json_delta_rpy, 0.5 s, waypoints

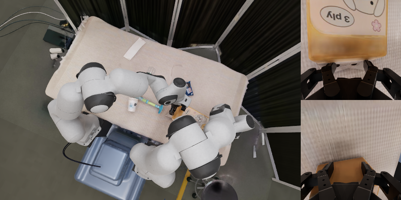R 332 -528 50, -24 22 -95, -96 7 26, 60. L 354 -252 50, -26 -17 -95, -96 8 25, 60. Camera 126 -178 1204, 18 9 -98, 44 -90 0

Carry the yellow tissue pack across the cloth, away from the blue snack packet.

{"right": {"position": {"x": 2.1, "y": 33.6, "z": 44.3}, "rotation": {"roll": -0.3, "pitch": -0.4, "yaw": -0.6}}, "left": {"position": {"x": -0.6, "y": -28.7, "z": 44.9}, "rotation": {"roll": -0.7, "pitch": 0.5, "yaw": 0.1}, "grip": 0.71}}
